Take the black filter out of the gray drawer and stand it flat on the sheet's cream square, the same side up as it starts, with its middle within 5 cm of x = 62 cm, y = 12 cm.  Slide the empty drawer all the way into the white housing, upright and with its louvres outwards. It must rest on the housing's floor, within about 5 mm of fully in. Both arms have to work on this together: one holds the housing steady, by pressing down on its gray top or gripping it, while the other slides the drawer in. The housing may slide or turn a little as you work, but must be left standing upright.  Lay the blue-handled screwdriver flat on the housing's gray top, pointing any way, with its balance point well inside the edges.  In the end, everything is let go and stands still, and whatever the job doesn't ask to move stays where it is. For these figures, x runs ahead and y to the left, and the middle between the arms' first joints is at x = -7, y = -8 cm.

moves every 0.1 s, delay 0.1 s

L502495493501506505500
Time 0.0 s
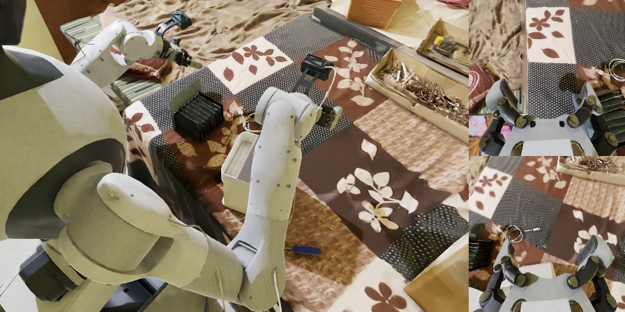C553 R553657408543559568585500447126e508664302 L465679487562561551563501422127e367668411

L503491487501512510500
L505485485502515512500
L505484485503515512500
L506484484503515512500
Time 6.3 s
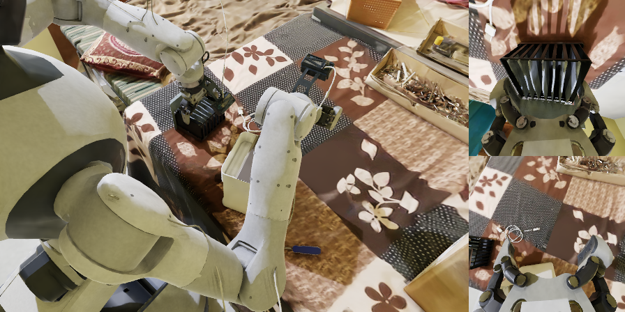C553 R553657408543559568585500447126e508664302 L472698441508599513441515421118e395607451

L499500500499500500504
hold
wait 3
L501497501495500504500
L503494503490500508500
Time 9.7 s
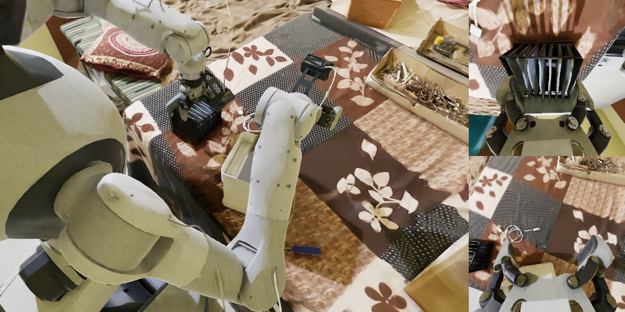C553 R553657408543559568585500447126e508664302 L469694437499600499441499419102e398601450

L494505493
L494505493
L494505493
L494505494
L495505494
L495505494
R506505487496504504492 L495500494499501502514
R513510474493507508492 L495495494
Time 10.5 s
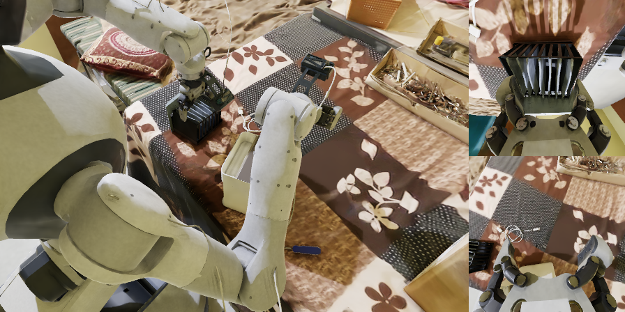C553 R553657407543561567584500446125e509663302 L468694436499600498441498419104e398601450

R515508474494507507495 L497492496
R516508474493507507492e518480482 L500481500500498500495
R515510471492508509492e522475479 L501472501500496499494
R517508472492508506495 L502473502501497499500
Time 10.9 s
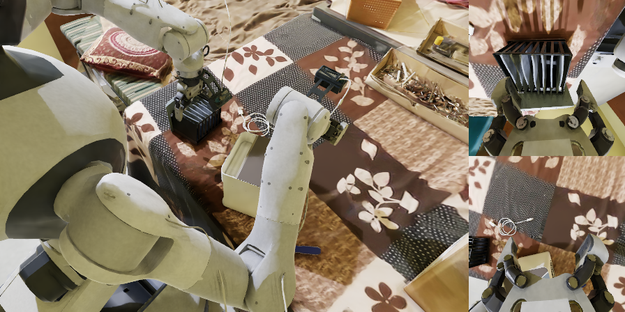C553 R558662397540572556578505438115e513659298 L466689435496600496442495419112e397599450

R515509474493507507492 L501475502501493499500e497479499
R515511471492508509492e518470479 L499476502501487499500e496477499
R516509473492507507495e518468479 L499479505502489499500
R517508472492507506491 L498487504502489500491
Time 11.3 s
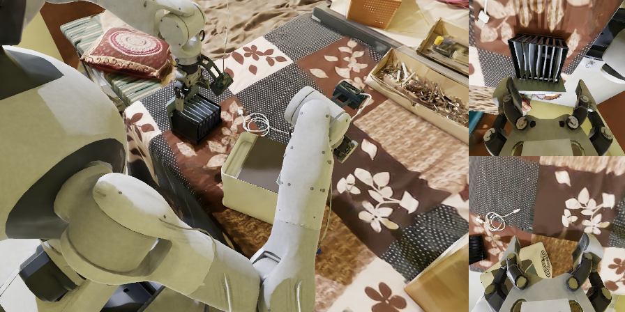C553 R563666386536582544571506430105e519650291 L467680435498600497453496412110e395592450

R516511471492508508492 L497493504502486500491
R516509473492508507495e511471486 L497495503501489500494
R515509472492508507492e511469488 L497496503501489501492e499488498
R517509469491508508492 L497496503501486501492e500487498
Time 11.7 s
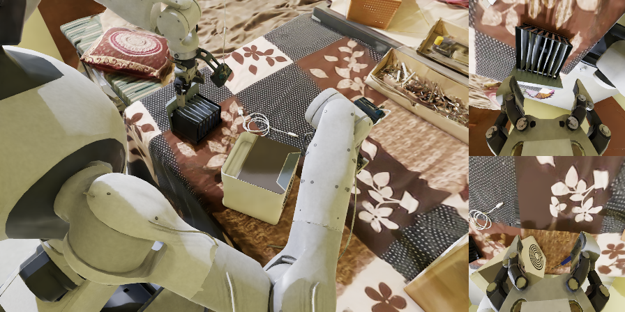C553 R568671375530590531563506422097e524639285 L465677437498600498470497405100e393590451

R517508472492507506495 L497497505502489500495
R512509472492508507492 L496497504501488500492
R507512468491509510492 L496497504501485501493
R508508473493508507495 L497497503501489501495
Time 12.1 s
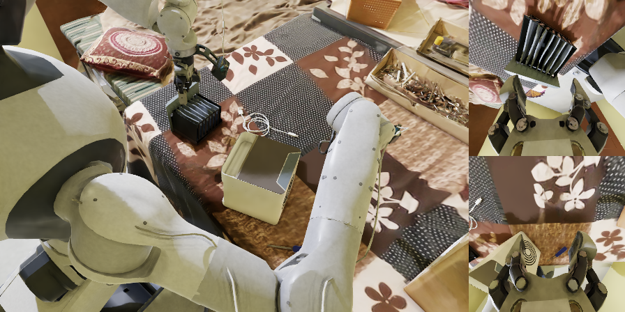C553 R572675364522596518554504416087e526629282 L464676438498600498489498401090e392587450

R501508474494508505491 L497498503501489500492
R492512471495510506492 L496497504501485500492e498491499
R494510475496508504495 L497498503501489500495e500489498
R488509479497507503492 L497498505502491500493
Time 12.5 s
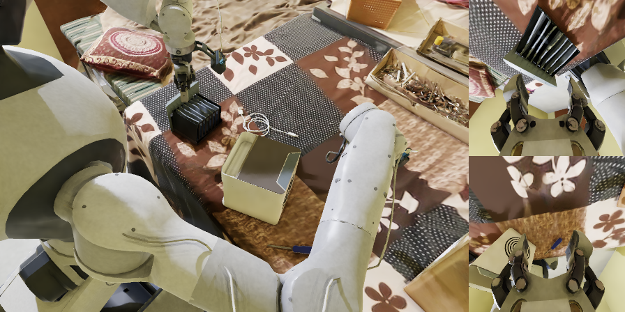C553 R572680353515599508543501410077e527623278 L463676439498600498508499400080e391586450

R480511478499508503492 L497498503501488500494
R479512477499508503495 L497498502501488500500
R477513477498508503492e491491478 L498498502501489499495
R474512479499508502492e490490478 L498498502501489498495
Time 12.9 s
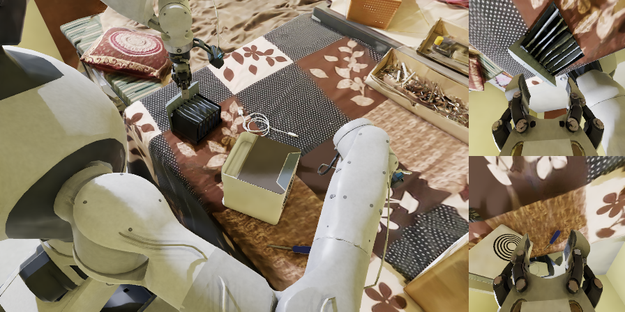C553 R565684345511599505532501405068e524621271 L462675441498600500524500403073e390584450

R472512477499508502495 L497498503501489498500
R481507484499505501500 L498499501501493499500
R483509484500502503492 L499499500501494499495
R489506490501501503492 L500499499500496499495
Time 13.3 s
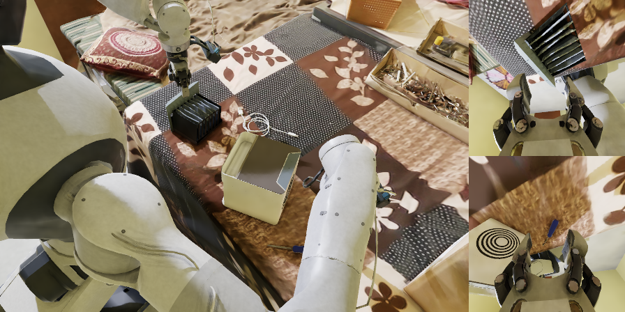C553 R556687337508600504524502403061e520618263 L461675442500600501537501407069e388584451

R496503494500501501495
hold
hold
hold
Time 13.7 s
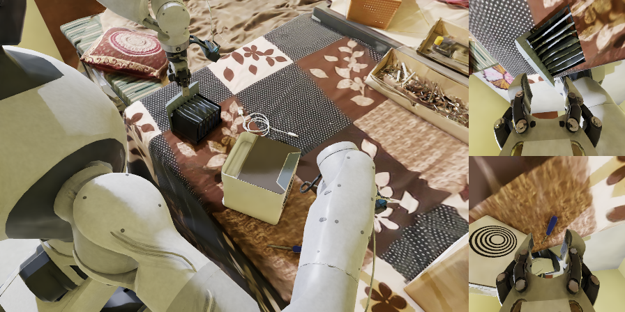C553 R554688336507600504523503403055e519618261 L460675442500600501539501408065e387584451

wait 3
Re501496501
Re502492502
Re503488502
R502498501e503485503
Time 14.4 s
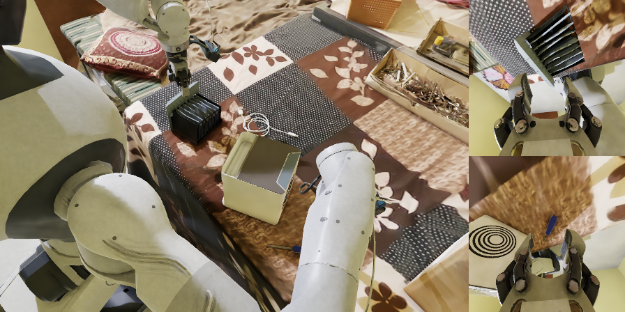C553 R553689335506600504522502403055e519616261 L461675442500600501539501408065e387584451

R502497501e504480504
R502497501e504472505
R503497500e504462507
R504496497e503454509
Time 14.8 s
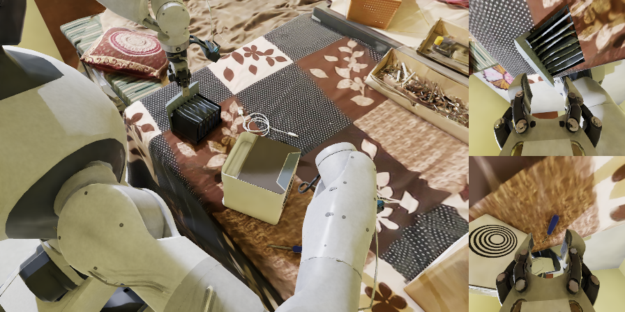C553 R552690337505600505523504403055e520610262 L461675442500600501539501408065e387584451

R506496493e501450511
R508496491498501498500e499451513
R507497492498501498500e499460515
R504499496e499466517
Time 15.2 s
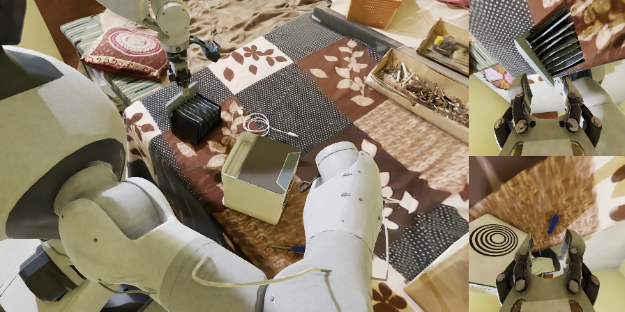C553 R553689336505600505523504403055e520596266 L461675442500600501539501408065e387584451

R503499497e498467519
R503499497e497469521
R503499497e498477517
R502500496
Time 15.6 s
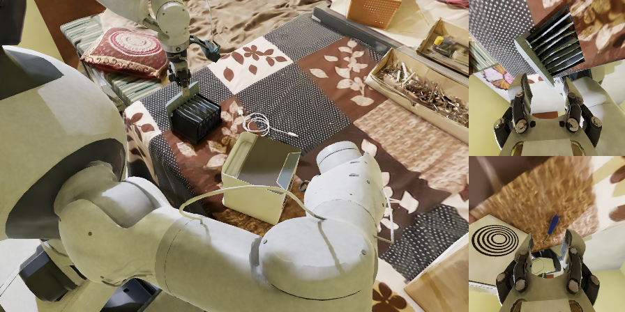C553 R553688336506600505522504403055e520583273 L461675442500600501539501408065e387584451

R501500498
hold
hold
hold
R496509497499506498500 L499501503502492499486
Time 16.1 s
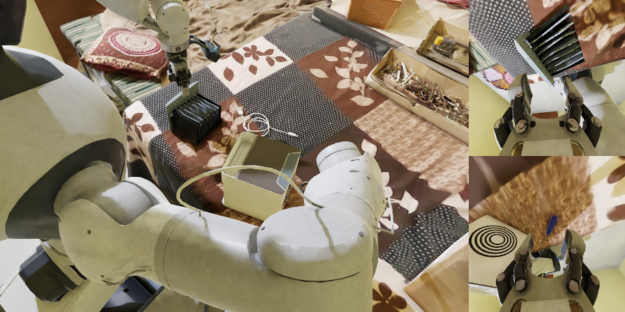C553 R554689336506600504522503403055e519581275 L461675442500600501539501408065e387585451

R490519495499513497500 L497502506503485498486
R482525495499515498500 L496503506502483497491
R482524496499515498500e505515498 L496504506502483496500
R485523497500513499500e505508505 L495504506502483496500
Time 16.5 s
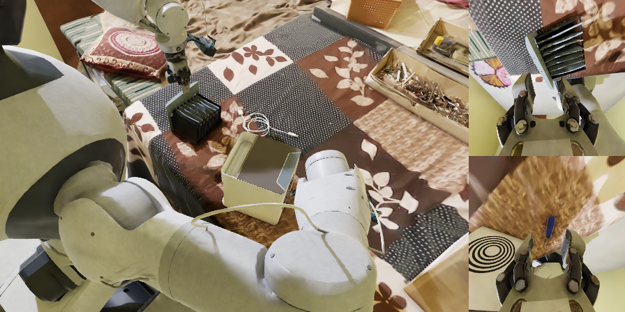C553 R551694333511599501507500400055e521587272 L460675444503600504555502416052e385585452

R490522495498511498500 L495504505502483497500
R492522497499506499500 L496505505502483497500
R494521500e506498516 L497506504502483497500
R498519500e506489523 L497512502501490498500
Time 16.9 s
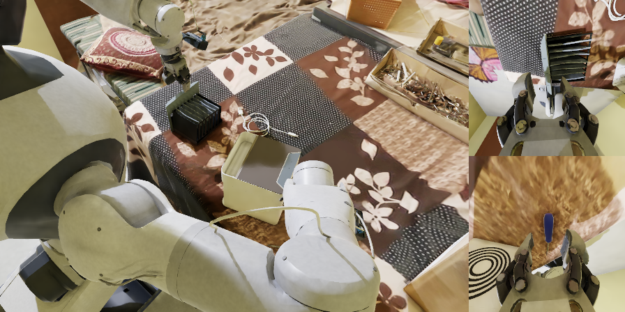C553 R547703332514599498491499400055e523592273 L459677447506599510574502433051e381589454

R501516496 L496514506503498500500
R500513496 L497515502
R500506499e502491515 L498513500e507495498
Re501486517 L499511501e509490497
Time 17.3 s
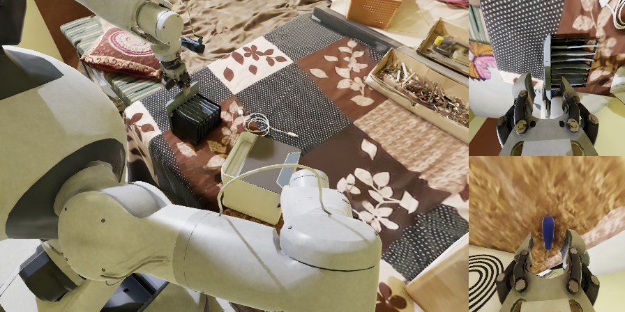C553 R546710332513599498491500400055e525590279 L458681447508599511580501440051e381588453

R502500498 L499508504
R501501498 L499508503
L500508501
Re499492510 L499509500e508493497
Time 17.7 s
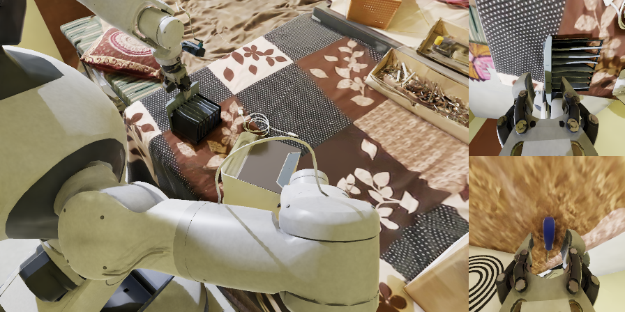C553 R546710332514599499492500400055e525587283 L458685447508599511580501440051e384586453

Re499490512 L499507501e509489496
R501500498 L498502504
L499500503
R500500499500500500460 L500500501500500500460
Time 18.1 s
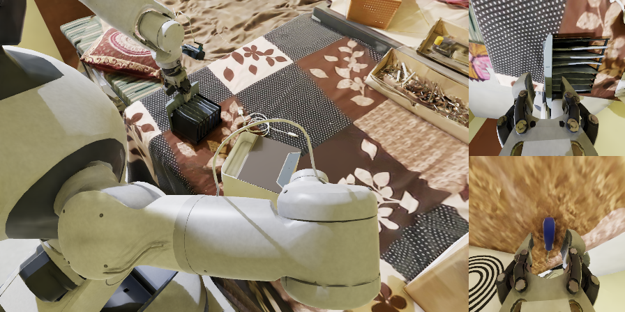C553 R546710332514599499492500400055e525584286 L458687447507599511580501440051e386584452

R500500500500500500460 L500501501500500500460
R500499500500500500460 L500501501500500500462
R500499500500500500475 L500500501500500500482
R500500500500500500481 L500500501500500501491
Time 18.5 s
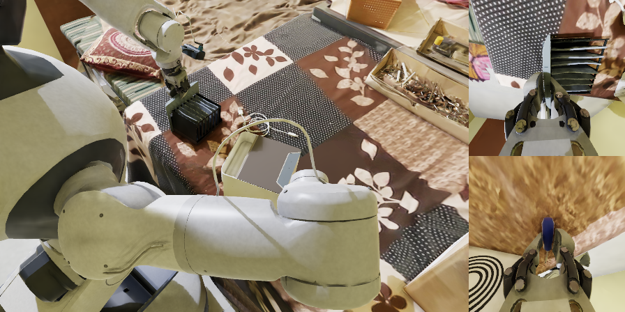C553 R546710332514599499491500400019e525584286 L458687447508599511580501440011e386584452

R500500500500500500481 L500501501500500501491
R500499500500500500481 L500501502500500500491
hold
hold
